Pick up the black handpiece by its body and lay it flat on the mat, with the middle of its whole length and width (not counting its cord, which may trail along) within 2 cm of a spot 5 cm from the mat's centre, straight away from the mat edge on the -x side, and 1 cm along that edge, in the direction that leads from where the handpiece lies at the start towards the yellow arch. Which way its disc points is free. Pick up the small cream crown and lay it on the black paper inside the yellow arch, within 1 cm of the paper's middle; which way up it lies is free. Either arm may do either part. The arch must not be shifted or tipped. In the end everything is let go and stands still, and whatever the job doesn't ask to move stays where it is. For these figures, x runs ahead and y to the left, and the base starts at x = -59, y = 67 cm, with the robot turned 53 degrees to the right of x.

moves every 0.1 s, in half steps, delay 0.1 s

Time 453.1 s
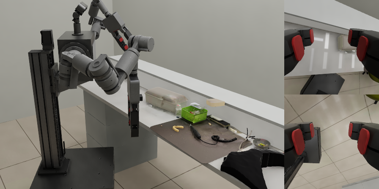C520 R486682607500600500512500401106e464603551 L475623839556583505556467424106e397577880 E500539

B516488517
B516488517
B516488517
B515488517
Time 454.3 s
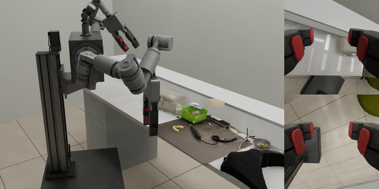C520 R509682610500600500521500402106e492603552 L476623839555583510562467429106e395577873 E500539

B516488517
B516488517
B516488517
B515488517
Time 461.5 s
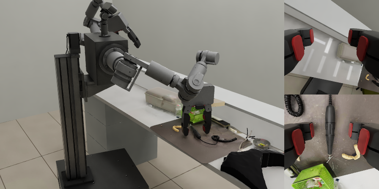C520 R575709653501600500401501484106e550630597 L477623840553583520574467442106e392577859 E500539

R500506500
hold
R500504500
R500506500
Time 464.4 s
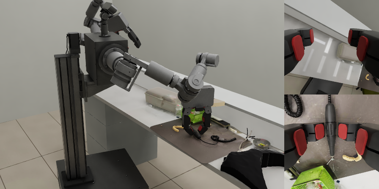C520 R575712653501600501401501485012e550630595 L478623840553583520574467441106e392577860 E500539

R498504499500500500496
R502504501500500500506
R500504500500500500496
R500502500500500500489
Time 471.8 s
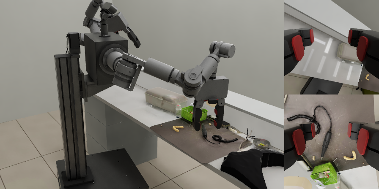C520 R584689626500600507404502473106e549616574 L477623840553583520574467442106e391577859 E500539

R439454362493456495500e452470388
R439464379493462497500e451470407
R448474406491472501500e461474434
R467484441494482500500e475482463
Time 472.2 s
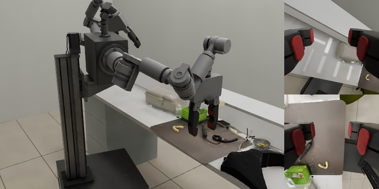C520 R573681602501600502414501449105e542611555 L477623840553583520574467442106e392577859 E500539

R487494478498494499500e490494486
R497498497
hold
hold
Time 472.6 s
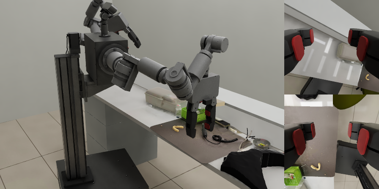C520 R570680597501600500417501445106e538609551 L478623840553583520574467441106e392577860 E500539

hold
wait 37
L503506492497500501500e502498501
L506522466491504507500e508496501
L511546429480506514500e519492501
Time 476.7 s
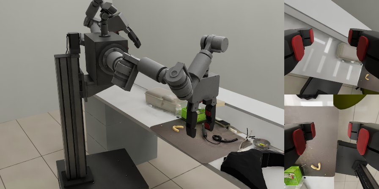C520 R570680597501600500417501445105e538609551 L478624839552583518574467441106e393577860 E500539

L512568393469508521500e529490502
L505580359460508528500e539490504
L494584327449504534500e550490504
L481582303440496542500e558496504
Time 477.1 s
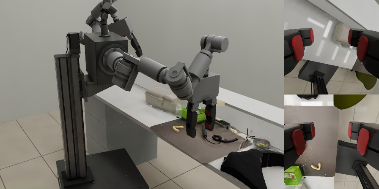C520 R570680597501600500417501445105e539609551 L480638813537593493577465447106e399575860 E500539

L472568287435488548500e567504504
L470546277430480555500e575512504
L475524280430470562500e578524503
L492506292432460569500e580536502
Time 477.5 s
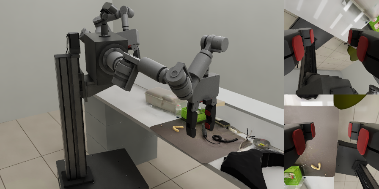C520 R570680597501600500417501445106e539609551 L474652762503583444595480477106e416578861 E500539

L515498316438452575500e577548501
L538502341445446578500e572558497
L554520371456444579500e563566496
L565544398466444581500e556570493
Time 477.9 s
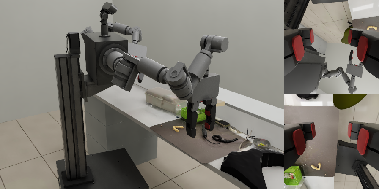C520 R570680597501600500417501445106e539609551 L481653727494551414593534513106e431589860 E500539

L563570423475446580500e548572490
L552588445483452575500e536568490
L538596461489460564500e528562489
L523590472493468553500e519552490
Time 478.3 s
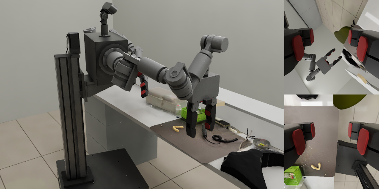C520 R570680597501600500417501445105e539609551 L491668715502537407558575531106e439601859 E500539

L511574483496476539500e512538492
L503546491500486523500e506522496
L501516496501496509500e503508499
hold
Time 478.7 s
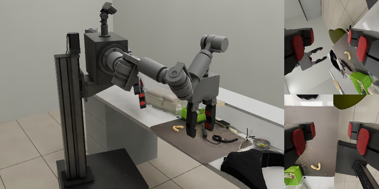C520 R570680597501600500417501445106e539609551 L494681712506537407532587537106e442609857 E500539

hold
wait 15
L504498495497498503500e498508499
L513496481491492512500e504522495
L528494465486482527500e509538488
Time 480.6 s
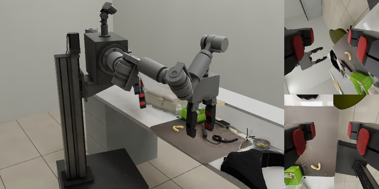C520 R570680597501600500417501445106e539609551 L494681710507534406528590534106e443613856 E500539

L541490451478476541500e511556481
L552494445472472552500e512572473
L562498442466466562500e508586467
L570508443461462571500e498598459
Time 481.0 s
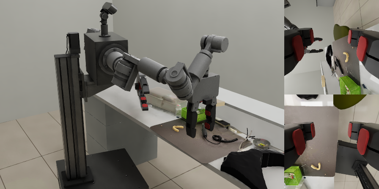C520 R570680597501600500417501445105e539609551 L504679700516522404494598521106e444624852 E500539

L573522448458462578500e488604451
L568538455459462583500e478604445
L561554463458462585500e464600442
L549568471456464584500e456594439
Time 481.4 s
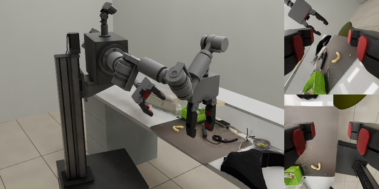C520 R570680597501600500417501445106e539609551 L521686689538506408434572477106e440647840 E500539

L534578476457468582500e451584437
L518578479462472573500e451568443
L506572483469478561500e455552454
L500556487477484545500e465536463
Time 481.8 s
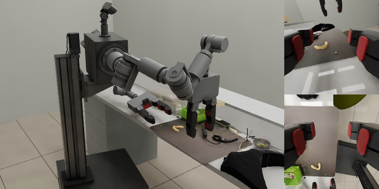C520 R570680597501600500417501445106e539609551 L526701685553506415417524450106e432661830 E500539

L498532493488490526500e478520479
L499512497496496511500e490506492
L498504499
hold
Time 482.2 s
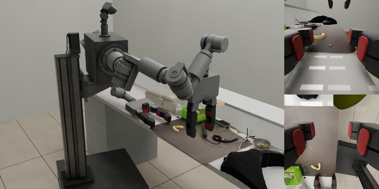C520 R570680597501600500417501445105e539609551 L526707684557509418418506444106e428665825 E500539

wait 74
L502504501
L503506499
L503506499
L501506498
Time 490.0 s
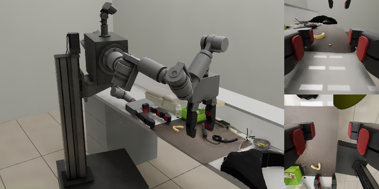C520 R570680597501600500417501445106e539609551 L526708684557509418418505443106e428666825 E500539

L501504498
L503504499
hold
L500502500
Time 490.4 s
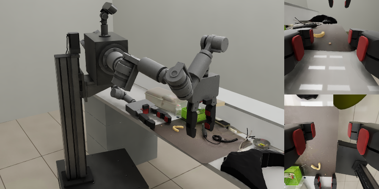C520 R570680597501600500417501445106e539609551 L526709684557509418418505443106e429666824 E500539

L500504500
L500504500
L500504500
L501504498
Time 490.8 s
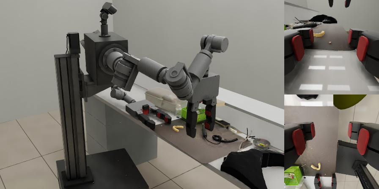C520 R570680597501600500417501445105e539609551 L526710684557509418418505443106e429666824 E500539

hold
L500502500
L502504501
L502504501
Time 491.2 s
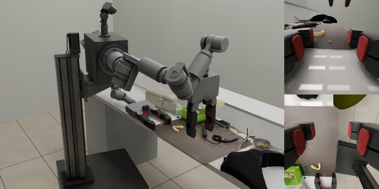C520 R570680597501600500417501445106e539609551 L527711683557509418418505443106e429666823 E500539

L500504500
hold
hold
hold
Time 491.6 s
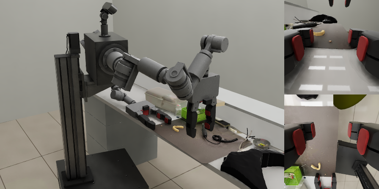C520 R570680597501600500417501445106e539609551 L527711683557509418418505443106e430666823 E500539

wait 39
L504500500500500500460
L507500498500500500460
L500500500500500500460
L500500500500500500460
L502502501500500500478
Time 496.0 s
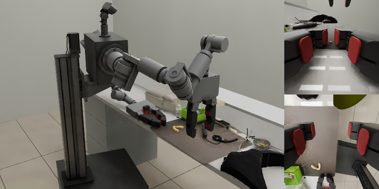C520 R570680597501600500417501445106e539609551 L527711683557509418418505443026e430666823 E500539

L502500501500500500479
hold
hold
hold
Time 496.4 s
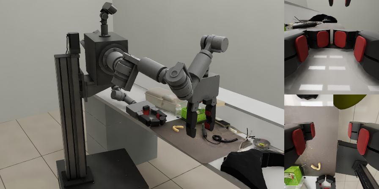C520 R570680597501600500417501445105e539609551 L527711683557509418418505443002e430666823 E500539

hold
L500496500
L500494500
L500486500
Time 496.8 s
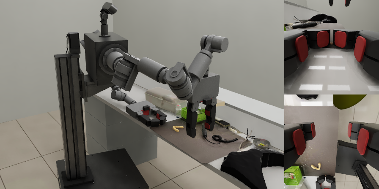C520 R570680597501600500417501445105e539609551 L527711683557509418418505444002e430666823 E500539

L500478500
L500476500
L500478500
L500488500
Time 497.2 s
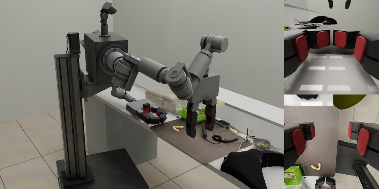C520 R570680597501600500417501445106e539609551 L527707683557509418418505444002e429666824 E500539

hold
hold
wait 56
L513502494e512502490
L549506478e540502468
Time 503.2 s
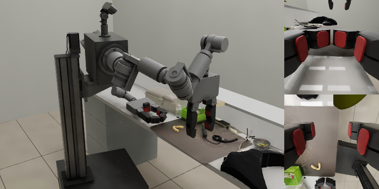C520 R570680597501600500417501445106e539609551 L528706683557509418418505444002e430666823 E500539

L585502461e568502444
L604490451e579496431
L595484452e572490433
L562484466e547490454
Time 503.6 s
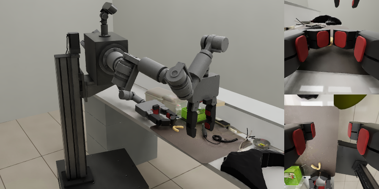C520 R570680597501600500417501444106e539609551 L548706675557510419418504443002e441665813 E500539

L523490485e520496482
L502494494
hold
hold
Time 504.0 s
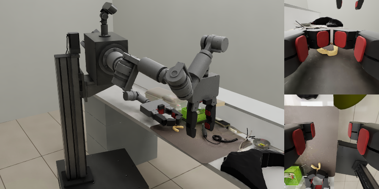C520 R570680597501600500417501445105e539609551 L551705672557509418418505443002e446664809 E500539

hold
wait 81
L501500498
L501502498
L500502500
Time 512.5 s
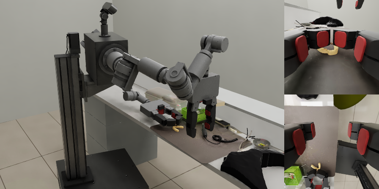C520 R570680597501600500417501445106e539609551 L551705672557509418418505443002e446664809 E500539

L500502500
hold
L501500498500500500540
L501500498500500500540
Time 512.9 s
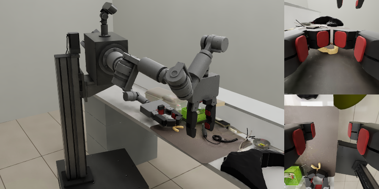C520 R570680597501600500417501445106e539609551 L551706672557509418418505443007e446664809 E500539

L500496500500500500540
L500492500500500500540
L500488500500500500540
L500484500501500498528
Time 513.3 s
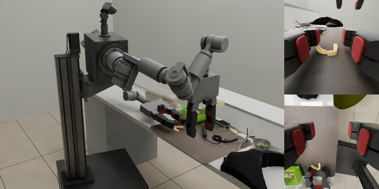C520 R570680597501600500417501445105e539609551 L551704672557509418418505443093e446664809 E500539

L500482500501500498514
L499480502
L497478503
L496478505
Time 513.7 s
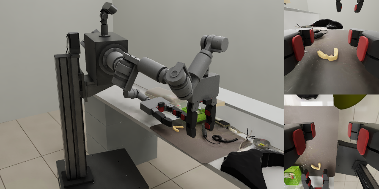C520 R570680597501600500417501445105e539609551 L551700672557509418418506444106e444665811 E500539

L495480507
L495480509
L491480512
L491480514
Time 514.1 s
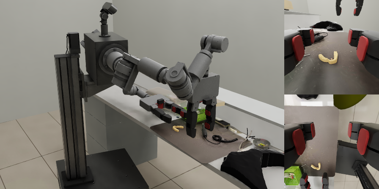C520 R570680597501600500417501445105e539609551 L550694674557509418418506443106e441665814 E500539

L491482514
L490482515
L492490510
L497498503
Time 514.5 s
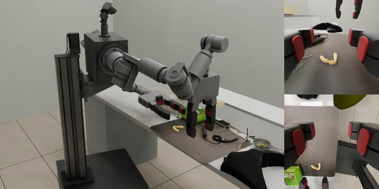C520 R570680597501600500417501445106e539609551 L548691677557509418418506443106e438666816 E500539

hold
hold
hold
hold
